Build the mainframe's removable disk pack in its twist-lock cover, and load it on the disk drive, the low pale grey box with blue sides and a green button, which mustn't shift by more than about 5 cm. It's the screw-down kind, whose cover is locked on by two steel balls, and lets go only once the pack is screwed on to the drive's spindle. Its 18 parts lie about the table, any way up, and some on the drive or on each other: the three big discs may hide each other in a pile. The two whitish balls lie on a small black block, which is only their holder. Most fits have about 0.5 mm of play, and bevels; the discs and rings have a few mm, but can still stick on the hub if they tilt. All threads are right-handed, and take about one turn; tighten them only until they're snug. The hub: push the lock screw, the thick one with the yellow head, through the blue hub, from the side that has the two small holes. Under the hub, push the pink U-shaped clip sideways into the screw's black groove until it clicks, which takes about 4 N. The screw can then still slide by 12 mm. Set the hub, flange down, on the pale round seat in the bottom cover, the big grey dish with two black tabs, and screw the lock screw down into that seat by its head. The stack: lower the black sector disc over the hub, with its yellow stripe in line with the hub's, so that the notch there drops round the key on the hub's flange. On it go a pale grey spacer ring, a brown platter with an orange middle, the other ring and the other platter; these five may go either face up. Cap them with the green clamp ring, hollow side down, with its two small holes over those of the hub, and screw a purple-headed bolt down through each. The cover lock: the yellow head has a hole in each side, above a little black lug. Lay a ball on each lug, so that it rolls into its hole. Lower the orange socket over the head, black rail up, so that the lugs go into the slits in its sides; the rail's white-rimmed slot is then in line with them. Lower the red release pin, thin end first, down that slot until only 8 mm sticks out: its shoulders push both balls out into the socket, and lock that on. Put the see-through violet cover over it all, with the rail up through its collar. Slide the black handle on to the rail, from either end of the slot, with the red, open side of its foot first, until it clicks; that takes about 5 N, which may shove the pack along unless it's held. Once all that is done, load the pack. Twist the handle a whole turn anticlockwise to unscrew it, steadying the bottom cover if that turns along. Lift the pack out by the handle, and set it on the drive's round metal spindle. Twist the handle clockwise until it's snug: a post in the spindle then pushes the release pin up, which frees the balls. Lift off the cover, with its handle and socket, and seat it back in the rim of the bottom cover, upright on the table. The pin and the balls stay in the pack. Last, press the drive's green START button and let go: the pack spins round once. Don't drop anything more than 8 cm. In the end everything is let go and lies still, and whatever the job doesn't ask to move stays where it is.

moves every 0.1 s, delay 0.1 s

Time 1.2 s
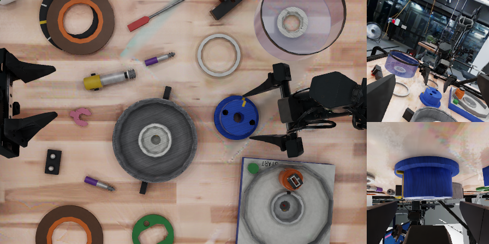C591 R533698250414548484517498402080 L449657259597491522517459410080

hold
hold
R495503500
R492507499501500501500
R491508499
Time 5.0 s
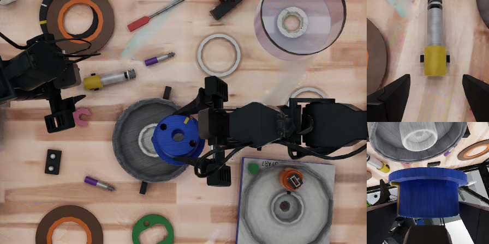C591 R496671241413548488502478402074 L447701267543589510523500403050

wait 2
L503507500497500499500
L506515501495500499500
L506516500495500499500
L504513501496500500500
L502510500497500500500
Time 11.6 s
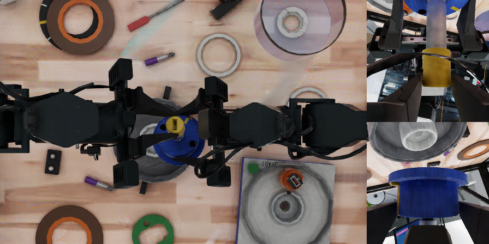C591 R497671241413548488501478402074 L498647246589545498491521597027

L500502500
hold
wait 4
L501508498
L501516497
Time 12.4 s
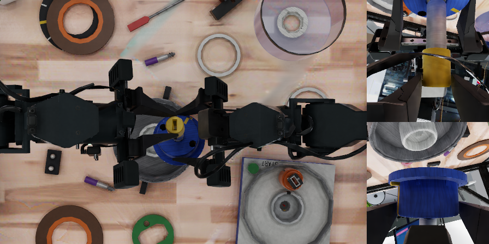C591 R496671241413548488502478402074 L498648246589545498491522597027

L501520497
L501519496
L501519496
L501518496499499500490
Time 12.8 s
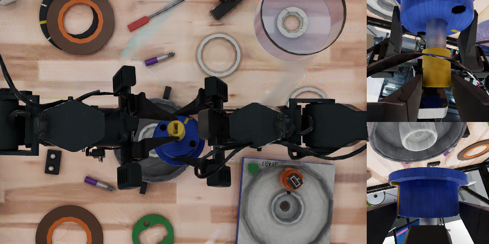C591 R496671241413548488502478402074 L499655244589545498491522597027

L501515497
L500511497
L500508499
L500505499
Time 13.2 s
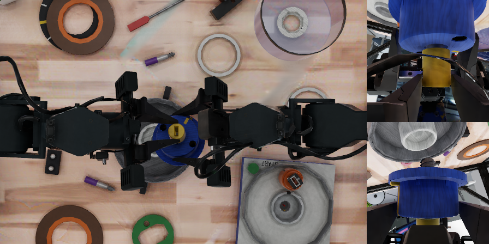C591 R496671241413548488502478402074 L499660243589545498491522597028

L500504499
L500503500
hold
hold
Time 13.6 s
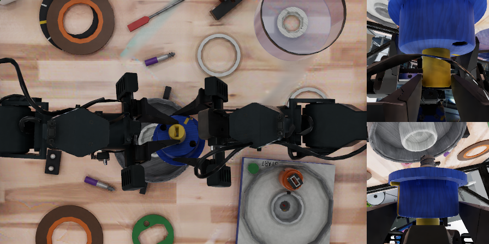C591 R497671241413548488502478402074 L499661243589545498490522597028

L500501500500500500520
L500501500500500500520
L500501500500500500517
hold
hold
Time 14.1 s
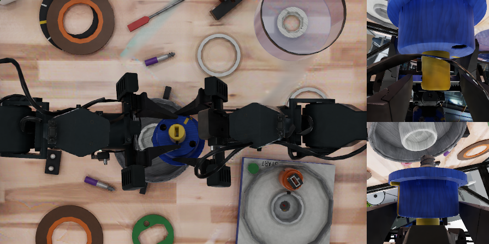C591 R496671241413548488502478402074 L499661243589545498490522597046

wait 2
L493493500
L486487501
L482484503
L480484503
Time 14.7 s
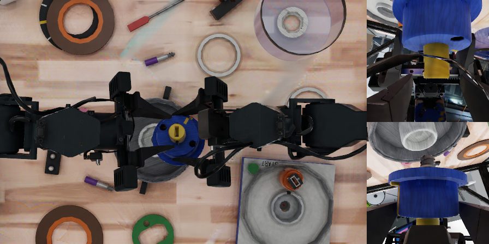C591 R496671241413548488502478402074 L495657243589545498490522597046

L476496505488493505500
L472510507476487510500
L475531508464478515500
L481545508459473517500
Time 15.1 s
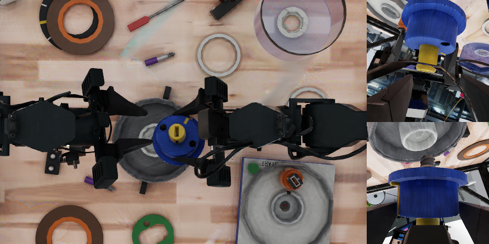C591 R496671241413548488502478402074 L485660246584555499471546584046

L482549507458468518500
L480549507460466519500
L475545506462464518506
L473542507463461518506
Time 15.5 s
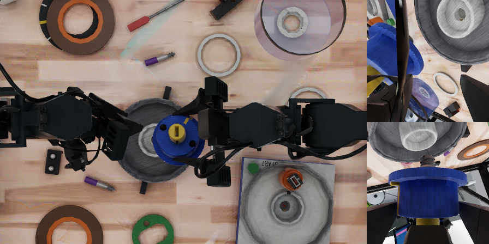C591 R496671241413548488502478402074 L476679249568573500429566526048

L470539505466459517505
L467536504468458518500
L465533503470457518500
L463531503472455518500
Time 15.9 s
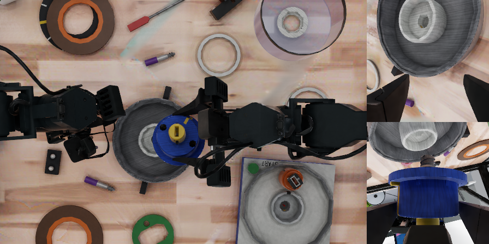C591 R496671241413548488502478402074 L463694250549587498423542453052

L463528501476454518500
L463526500478454518500
L468520500483462515500
L474515500487469512500
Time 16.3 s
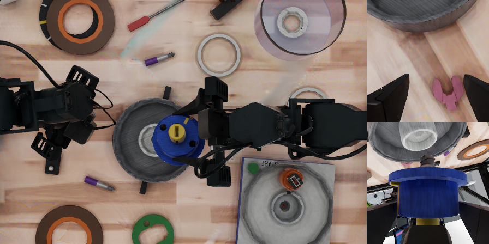C591 R496671241413548488502478402074 L448704250529595495462507408052

L487507500494484506500
L495502500498495502500
hold
hold
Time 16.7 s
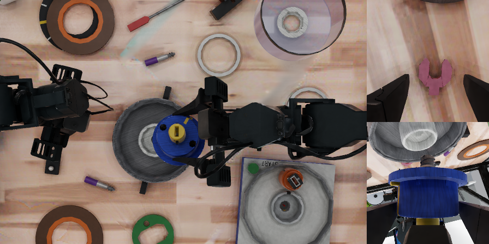C591 R496671241413548488502478402074 L445705250525597493474500403052

hold
hold
L500502500
L501504500
L501505500
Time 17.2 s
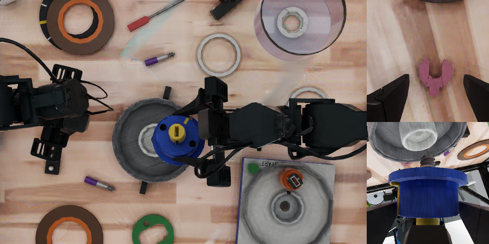C591 R496671241413548488502478402074 L445706250525597493474500403052

L501506500
L500506499500501501500
L500505499
L500505499
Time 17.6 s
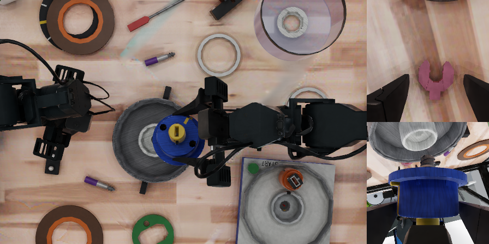C591 R496671241413548488502478402074 L445708250525597493474500403052

L501505500
L500506500500501500500
L501505500
L501504500
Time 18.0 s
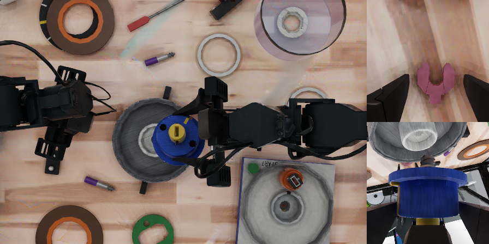C591 R496671241413548488502478402074 L446710250525597493473500404052

L500504500
L500504500
L500504500500501500500
L500500500
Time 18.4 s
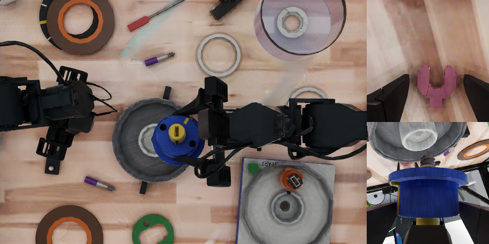C591 R496671241413548488502478402074 L446711250526596493472500404052

L500500500
hold
hold
L499501500500499500460
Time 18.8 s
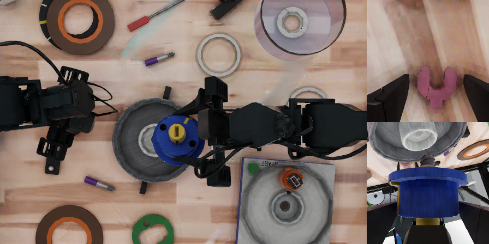C591 R496671241413548488502478402074 L446711250525596493472500404052

L500500500500499500460
L499501500500500500460
L500500500500500500463
L499501500500500500463
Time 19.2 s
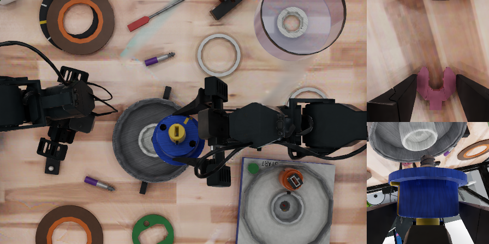C591 R496671241413548488502478402074 L447711250526596493472500404037

L499500500500500500463
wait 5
R500499499508493503490 L500491500
R501497497516487505490 L500481500
R503493493527479509490 L508470504501503491490
R504492491533474512490 L514465509502507483490
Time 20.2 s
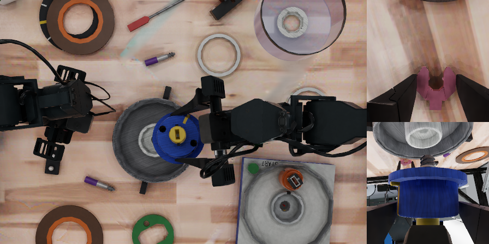C591 R497670240413545482518497402074 L447705250528596493472501404037

R505491490539471516490 L521457516508514470490
R506490490541471518490 L525452520514519462490
R508489489542472521490 L523449519522522459490
R509489489541473522490 L520448516527523460490
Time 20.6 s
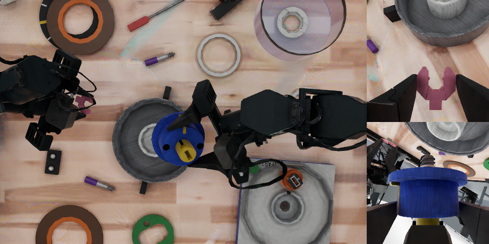C591 R499667236413538469547547426074 L455690256562578496459528413037

R509490491539475523490 L515451509533524464490
R509489491538476524490 L512453504537524467490
R509491493531481522490 L511458494540525470490
R507493494525485518490 L511461487541525471490
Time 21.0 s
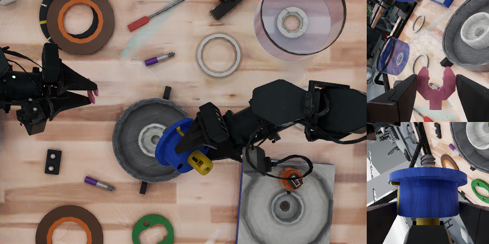C591 R503662233416529454540591486074 L462669259593537495464585461037

R504496497513492509490 L513464481543526473490
R501498498504497503490 L514466479543526474490
L521467478544525473490
L527469477544525472490
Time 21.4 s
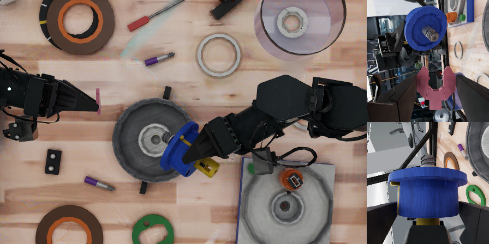C591 R503661232417527451532595498074 L469656251595511472496597526037

L539475481544523471490
L547482486543522470490
L552498488539520470490
L554512491535518471490
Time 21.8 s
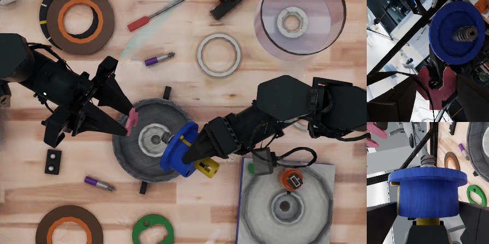C591 R503661232417527450532595498074 L486649245584499446544559568037

L537521489522512481490
L520523490511506489490
L507514494503502496490
L503503498
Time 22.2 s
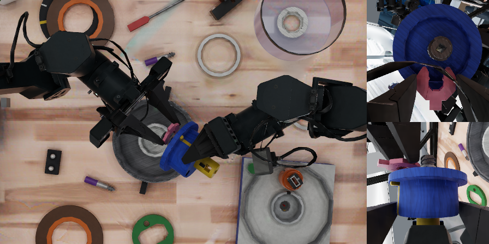C591 R503661232418527450533595498074 L496657241576496436561534571037

hold
L501498499
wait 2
L499501500500499501490
L499502499
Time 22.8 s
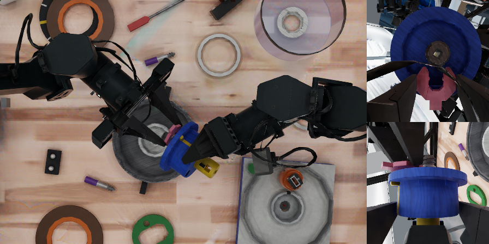C591 R503661232418527450533595498074 L497657241577497436561534571037

L499502500
hold
L500502500500499500490
L500503498
